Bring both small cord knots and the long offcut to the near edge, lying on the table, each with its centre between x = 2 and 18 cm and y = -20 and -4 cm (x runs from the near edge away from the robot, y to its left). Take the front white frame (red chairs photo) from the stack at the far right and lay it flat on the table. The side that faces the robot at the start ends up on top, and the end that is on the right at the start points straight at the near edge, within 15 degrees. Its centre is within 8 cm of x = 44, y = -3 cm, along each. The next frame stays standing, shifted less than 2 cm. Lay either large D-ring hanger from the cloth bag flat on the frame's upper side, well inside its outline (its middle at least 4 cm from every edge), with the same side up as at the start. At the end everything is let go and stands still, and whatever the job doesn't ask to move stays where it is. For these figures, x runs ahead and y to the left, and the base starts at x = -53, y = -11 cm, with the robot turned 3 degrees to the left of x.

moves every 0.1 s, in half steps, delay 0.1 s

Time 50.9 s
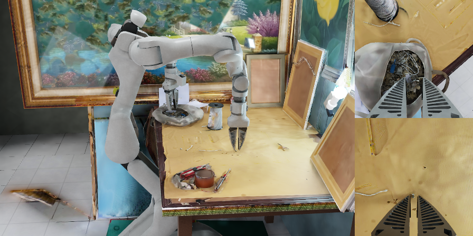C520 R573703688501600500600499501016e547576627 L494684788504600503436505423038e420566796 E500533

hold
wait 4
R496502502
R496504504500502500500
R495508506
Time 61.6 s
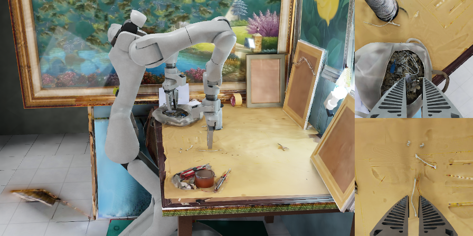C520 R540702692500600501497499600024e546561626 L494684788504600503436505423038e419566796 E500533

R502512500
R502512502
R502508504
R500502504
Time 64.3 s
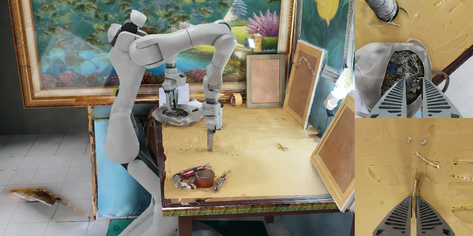C520 R541705692500600501496499600010e546562627 L494684788504600503436505423038e419566796 E500533

R498464500
R498476500
R498492500
hold
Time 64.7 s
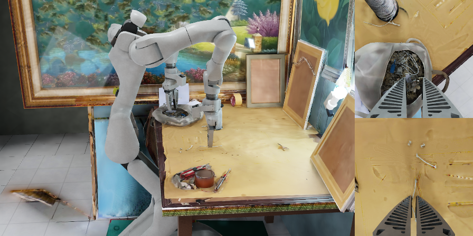C520 R541700692500600501496499600010e546559626 L494684788504600503436505423038e419566796 E500533

hold
R485498494
R471496489
R458494483500498500500
R446494480
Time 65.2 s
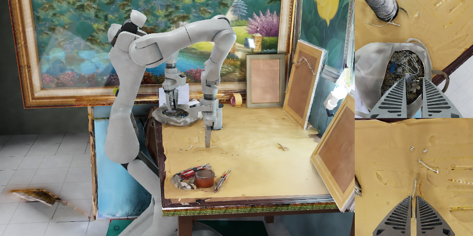C520 R535700689499600500495500600010e545558625 L494684788504600503436505423038e419566796 E500533

R440494477
R440494475500498500500
R440494475e501500492
R444494476e503504492
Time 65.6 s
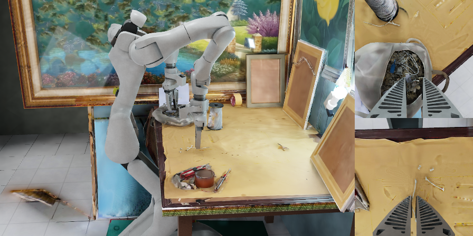C520 R522699684499600500493500600010e545556625 L494684788504600503436505423038e419566796 E500533

R466498484
R469504490502498500500
R465508490
R465508486
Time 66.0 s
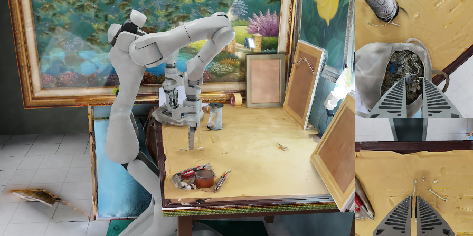C520 R515699680499600501492499600010e545556625 L494684788504600503436505423038e419566796 E500533

R475506489
R484512496
R490518499
R494520497
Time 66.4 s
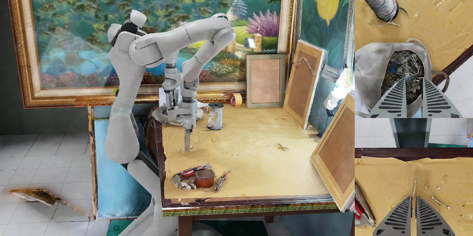C520 R511701679499600500492499600010e545558626 L494684788504600503436505423038e419566796 E500533

R498516500
R500514502
R502514502
R504514502
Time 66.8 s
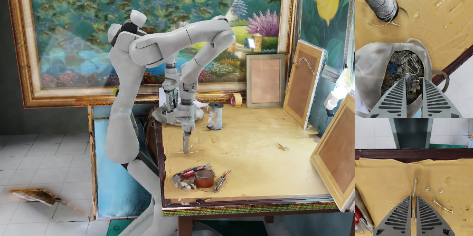C520 R510703678499600500492500600009e546560627 L494684788504600503436505423038e419566796 E500533

R504514502
R502510502500498498516
R502506502500498498516
R504504502500500500510e503508494
